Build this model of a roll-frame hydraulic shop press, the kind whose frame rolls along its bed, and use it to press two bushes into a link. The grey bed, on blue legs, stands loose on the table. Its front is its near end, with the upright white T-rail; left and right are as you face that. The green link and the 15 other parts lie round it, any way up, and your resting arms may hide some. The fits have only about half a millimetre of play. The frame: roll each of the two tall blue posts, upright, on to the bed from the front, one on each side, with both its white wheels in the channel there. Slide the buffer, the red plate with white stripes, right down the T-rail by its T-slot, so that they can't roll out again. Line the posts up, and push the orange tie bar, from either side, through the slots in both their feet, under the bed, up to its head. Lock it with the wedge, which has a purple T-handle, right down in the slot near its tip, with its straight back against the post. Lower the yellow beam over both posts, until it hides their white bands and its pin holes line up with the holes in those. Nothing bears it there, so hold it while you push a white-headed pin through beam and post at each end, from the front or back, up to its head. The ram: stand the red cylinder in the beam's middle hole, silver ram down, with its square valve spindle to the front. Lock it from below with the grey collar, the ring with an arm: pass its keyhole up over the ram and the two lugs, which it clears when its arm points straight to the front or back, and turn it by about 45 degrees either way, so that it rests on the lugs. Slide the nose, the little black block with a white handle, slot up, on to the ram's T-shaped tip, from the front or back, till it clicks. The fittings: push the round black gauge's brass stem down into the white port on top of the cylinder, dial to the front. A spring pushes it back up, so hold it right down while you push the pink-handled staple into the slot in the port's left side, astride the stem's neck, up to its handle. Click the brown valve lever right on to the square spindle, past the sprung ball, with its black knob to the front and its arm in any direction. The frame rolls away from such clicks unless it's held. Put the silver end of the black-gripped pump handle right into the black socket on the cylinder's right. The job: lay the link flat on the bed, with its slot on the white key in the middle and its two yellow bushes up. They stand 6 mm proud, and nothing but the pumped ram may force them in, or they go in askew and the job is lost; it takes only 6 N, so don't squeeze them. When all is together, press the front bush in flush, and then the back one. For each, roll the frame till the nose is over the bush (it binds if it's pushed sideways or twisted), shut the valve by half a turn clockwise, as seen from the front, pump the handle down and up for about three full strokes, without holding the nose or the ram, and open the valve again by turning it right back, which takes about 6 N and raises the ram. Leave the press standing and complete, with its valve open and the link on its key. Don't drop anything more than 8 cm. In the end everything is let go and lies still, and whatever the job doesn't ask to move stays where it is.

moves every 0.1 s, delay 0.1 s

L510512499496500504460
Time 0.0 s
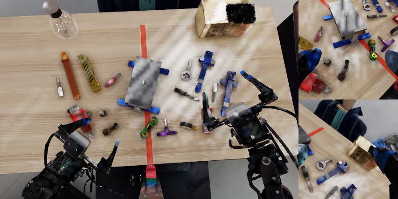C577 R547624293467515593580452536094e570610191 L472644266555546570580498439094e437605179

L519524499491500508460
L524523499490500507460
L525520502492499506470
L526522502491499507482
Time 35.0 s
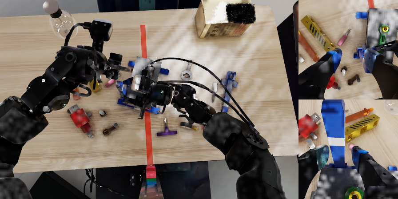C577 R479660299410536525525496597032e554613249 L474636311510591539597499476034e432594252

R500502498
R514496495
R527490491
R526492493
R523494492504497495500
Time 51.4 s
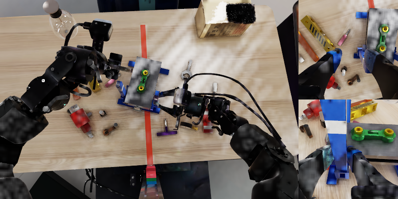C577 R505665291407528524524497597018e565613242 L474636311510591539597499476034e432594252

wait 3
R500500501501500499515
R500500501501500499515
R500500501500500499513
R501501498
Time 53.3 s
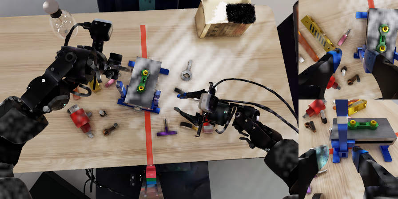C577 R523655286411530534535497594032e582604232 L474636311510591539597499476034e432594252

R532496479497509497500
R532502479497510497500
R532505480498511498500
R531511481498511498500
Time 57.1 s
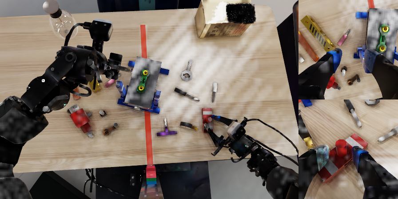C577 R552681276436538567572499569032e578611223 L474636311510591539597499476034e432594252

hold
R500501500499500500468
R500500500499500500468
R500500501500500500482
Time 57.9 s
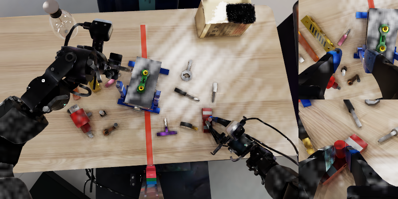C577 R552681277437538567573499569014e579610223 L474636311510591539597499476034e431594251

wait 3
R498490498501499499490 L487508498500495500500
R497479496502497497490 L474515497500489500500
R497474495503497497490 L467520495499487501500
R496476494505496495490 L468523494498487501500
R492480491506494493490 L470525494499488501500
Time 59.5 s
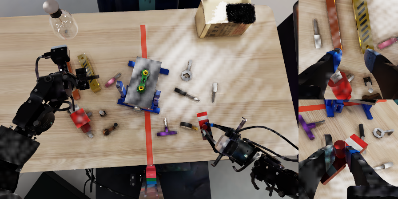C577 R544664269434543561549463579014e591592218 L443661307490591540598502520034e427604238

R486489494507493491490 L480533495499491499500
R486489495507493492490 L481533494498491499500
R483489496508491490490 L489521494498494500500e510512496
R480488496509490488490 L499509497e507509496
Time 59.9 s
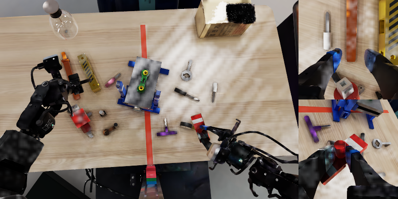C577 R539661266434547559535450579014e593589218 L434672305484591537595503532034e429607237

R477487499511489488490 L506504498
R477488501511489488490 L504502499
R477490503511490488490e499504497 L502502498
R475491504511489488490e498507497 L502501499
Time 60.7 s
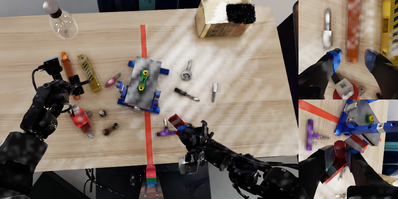C577 R522658266437557553486424564014e592592219 L435673305485592537594502533034e431609236

R470497513511489489490
R468497513511489489490 Le504505497
R468499516511489488490 Le504505497
R467500517511489489490 L502502499
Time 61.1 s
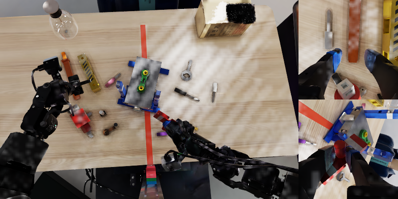C577 R510658270440561552460421546014e586602224 L434673305484592537594502534034e432610236

R467501519511489489490e475528514
R469504520510490488490e473527515
R479501514506495494490
R481500513505495495490
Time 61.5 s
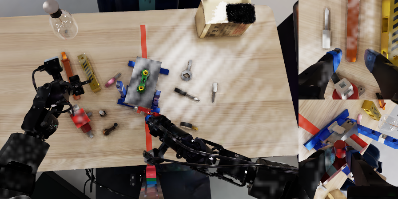C577 R500659275442562553444423530014e578610229 L435673305485592537594502533034e432611235

R483503513506494493490
R480503513506493494490
R484502509504495495490
R489504507503496496490e488508503
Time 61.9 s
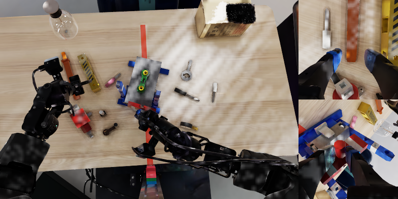C577 R494661280444563554436426520014e572613233 L435673305485592537594502533034e432611235

R491505506502497498490e489507500 Le504505498
R494507504500499498490 Le505505497
R495506503501499498490 L502501499
R496503502
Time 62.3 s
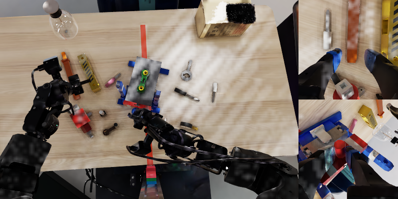C577 R491663282445564554432428516014e568615234 L435673305485592537594502533034e433612235

R498503502
R498505500
R498507500
R498505499
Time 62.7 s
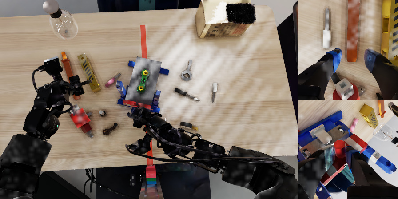C577 R491664283446564555432429515014e567616235 L435673305485592536594502533034e433612235

R498502499
R497500499
R498500499
R498500499
R498500499
hold
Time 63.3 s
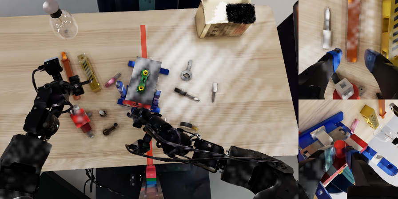C577 R491665283445564554432429515014e567616235 L435673305485592537594502533034e433612235

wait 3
R500499500499500500490
R500497500
R500501500499501499490
R501505500
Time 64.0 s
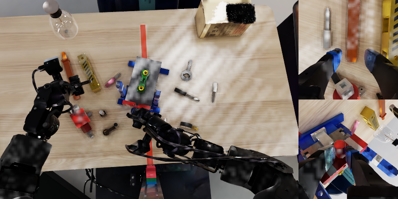C577 R491666282445565553431429515014e567616235 L435673305485592537594502533034e433612235

R500505499
R501506499
R500507499
R500507499
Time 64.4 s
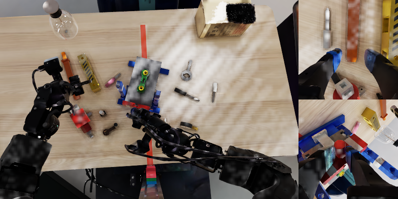C577 R490667282446565553431429516014e566616235 L435673305485592537594502533034e433612235

R500506499
R502502501
R503499502
R502500502
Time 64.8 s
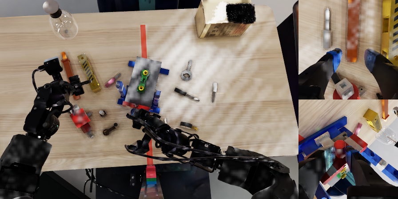C577 R490669282446565553431429516014e565617234 L435673305485592537594502533034e433612235

R501503500
R500505500
R500507499
R500507498
R500507498
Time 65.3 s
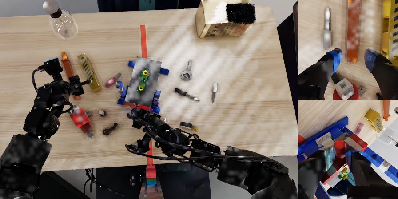C577 R490670282446565554431429516014e565617234 L435673305485592537594502533034e433612235

R500508498
R500509498
R500508498
R500508498
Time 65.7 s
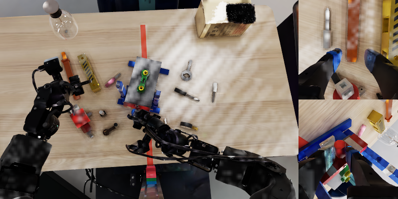C577 R490673282446565554431429516014e564618234 L435673305485592537594502533034e433612235

R500509498
R501509498
R501508498
R500508498
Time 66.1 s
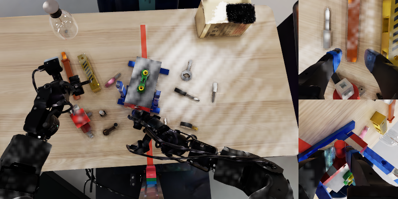C577 R491676282446564554431429516014e563618234 L435673305485592537594502533034e433612235

R500509498
R500506498
R501504498
R500500500500500500490
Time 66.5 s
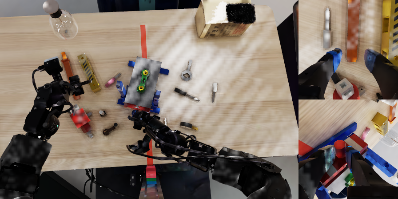C577 R490677282446564555431429515014e563618234 L435673305485592537594502533034e433612235

hold
R501500499
R501499499
hold
R502500499500500500515
R502501499500500500515
R502501499499500499513
hold
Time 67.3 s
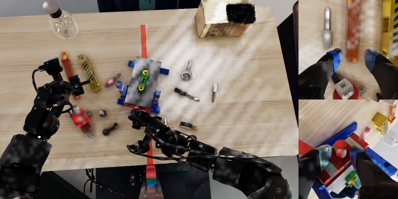C577 R491677282446564555431429515027e563618234 L435673305485592537594502533034e433612235

hold
hold
hold
R505493494 L499509505500500499500
R510488489 L498517509500501498500
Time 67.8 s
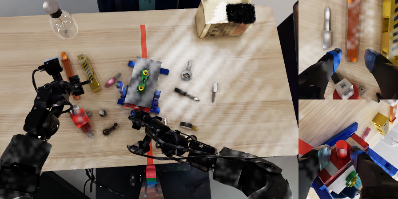C577 R491676282446564554431429515028e563618234 L435674305485592537594502533034e434612235

R509490491 L498515507
R509492493 L499509507
R508491494 L500507506
R508492493 L499506505
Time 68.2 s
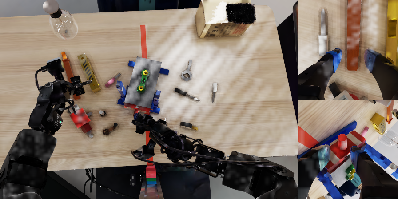C577 R494673278445565553431429515028e568616232 L434680307487592536595501532034e437613238

R507493495e506499490 L499505505
R505496497e504500491 L499503504
R503498499 L500504504
L500505504
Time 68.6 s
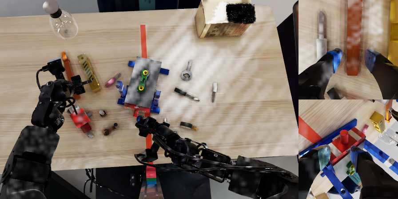C577 R496671276445565553431429515028e571616229 L433682308487592536595501532034e439613240

L500506504
L499506505
L499503504
L500500503
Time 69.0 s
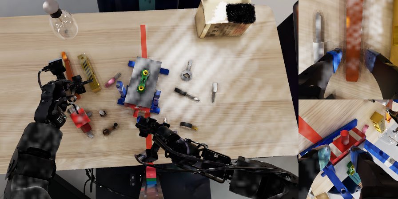C577 R496671276446565553431429515028e571616229 L433685309487592536595500533034e441613242

L500499502
L500499501500500500466
L499499501500500500466
L499499502500500500480
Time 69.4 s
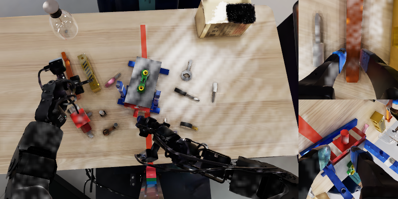C577 R496671276446565553431429516028e571616229 L433685309487592536595500533020e441613243

L499499501500500500481
L500499501500500500481
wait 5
R513494498499498503500 L502491499501501498490
R527488496497497505500 L504482499502502496490
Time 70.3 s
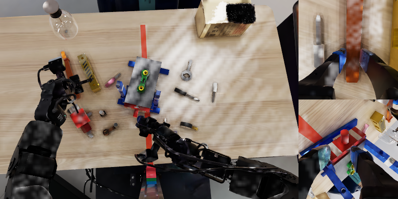C577 R497670276445564553431429515028e572614229 L434684309488593536595500532020e441613242

R537487497496497504500 L502478499503503496490
R535485498496496504500 L501484497505503494490
R534483499497495504500 L504490495505505492490
R535482501497496504500 L505495493505506492490
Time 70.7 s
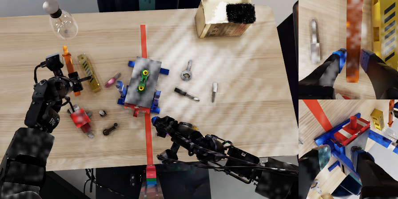C577 R509665274437564545436425516028e582605227 L437677310498591542596490527020e436612238

R535481504497496504500 L505494494506505492490
R535480505497496504500 L505493493506505492490
R534480507498496504500 L505493493506506492490
R534481509498497504500 L505493493506506492490
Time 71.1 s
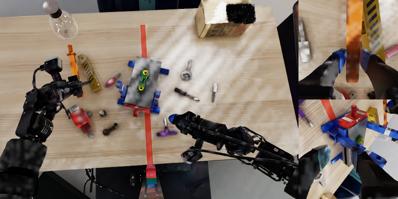C577 R522656274428561534441421516028e590593225 L441673308514585550596475515020e432613231

R536481511498497503500 L505492492506506492490
R536481512498497503500 L505492491506506493490
R536482514498497503500 L505491491507506493490
R536484516498498503500 L507491490507506492490
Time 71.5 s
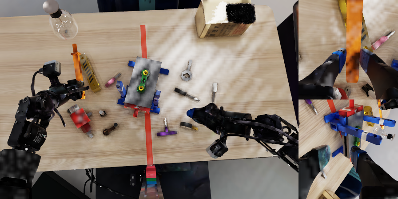C577 R533650276423558527444419518028e593587224 L445670306527579555593465505020e430612227

R535484518499499503500 L506491489507506492490
R535486518500499502500 L506491488507507492490
R536488519500499502500 L506491488507507493490
R535490519499499502500 L506491488507507493490e500503485
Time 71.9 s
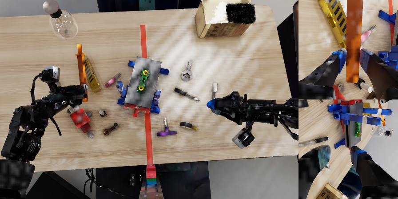C577 R546645281420557521447418519028e593585225 L449666303541569560589454491020e427612221

R520493515 L510487484509509492490e500503482
R507496510 L514485481511510490490
R499498503 L517485475512512490490
R498498502 L514485474512512491490
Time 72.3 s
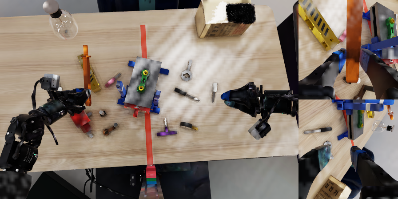C577 R554644285420556521447418520028e592587228 L455660298558553562580447471020e427612216

R499498502 L515484472511512493490
R499499502 L517485471510512494490
R499499501 L512490479507509496490
L513492479506509498490
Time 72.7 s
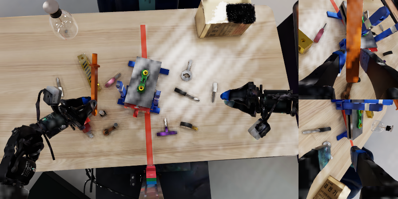C577 R553643286420556521447417519028e592587228 L462653288572536559568446450020e425610210

L516490474507511500490
L516488475507511501490
L520491476505511502490
L525493475504512502490e492488501
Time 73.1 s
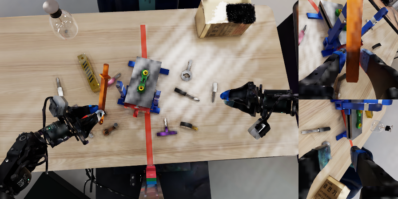C577 R553643286420556521448417519028e592587228 L470649279581531550559453435020e419603209

L528492474504512502490e492488503
L516495483502508503490
L519495489501507503490
L526500487500508506490
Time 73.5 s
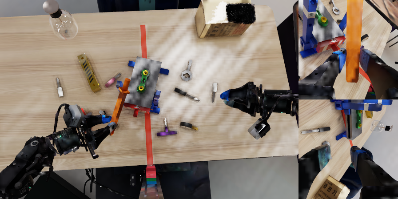C577 R553643286419556521448417519028e592587228 L478648272585533541552456427020e418601210

L535498483500511506490
L525497488500507503490
L526499494498506504490e504506511
L531505494496507508490e509512515
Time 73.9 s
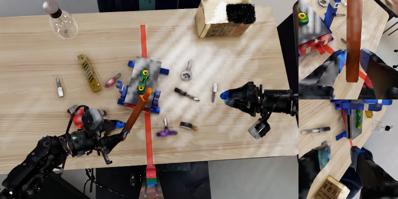C577 R553643286419556521448417519028e592587228 L488649267586541531548459422020e419603211

L540502494497509507490
L527496499499505502490
L527499501498504503490
L531507501495505507490
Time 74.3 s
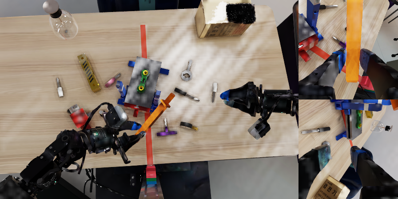C577 R553643286419556521448417519028e592587228 L499651266583551522546460421020e423608217

L538505501495506506490
L528500502497504503490
L522501504498503503490
L519505504497503504490
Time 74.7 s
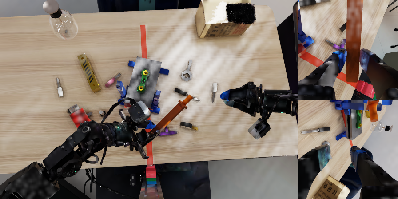C577 R553643286419556521448417519028e592587228 L510654266579560512544458421020e431614223

L520504503497503503490
L517502504498502502490
L514502503498501502490
L511502502
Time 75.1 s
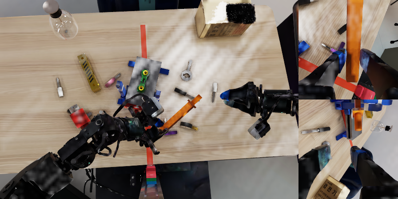C577 R553643286419556521448417519028e592587228 L516656268576564507544457421020e436617228

L509501501498501501490
L508502501
L508502502499501502490
L509502501498501502490
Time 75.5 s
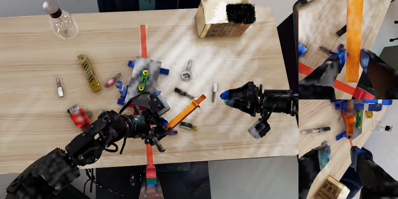C577 R553643286419556521448417519028e592587228 L519658268575567505544456422020e440618231

L507500501
L503499501
hold
hold
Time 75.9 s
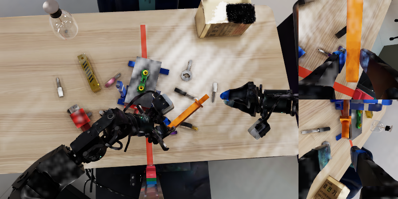C577 R553643286419556521448417519028e592588228 L521658268574567503544456422020e441618232

hold
R491506502501500501500
R483510504
R482511503
R485510501
R487510501
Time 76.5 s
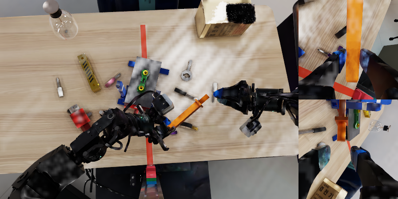C577 R549645288419554522449416517028e591589229 L521658268574567503544455422020e441618232

R488509501
R491507500
R493506500
R493506500
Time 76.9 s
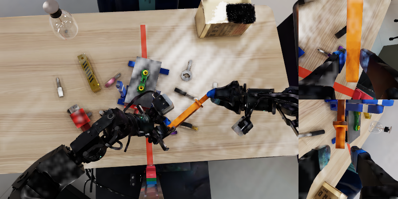C577 R545647288419554522449416517028e590591230 L521658268574567503544455422020e441618232

R493506500
R493507500
R494506500
R496504500
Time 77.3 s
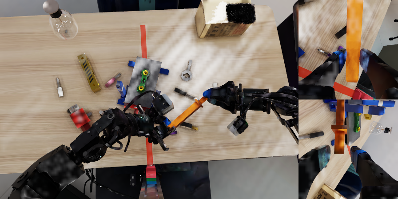C577 R542649289418554522449416517028e589593231 L521658268574567503544455422020e441618232

R499503500
R500503499500500500472
R500503499500500500472
R499502499500500500485
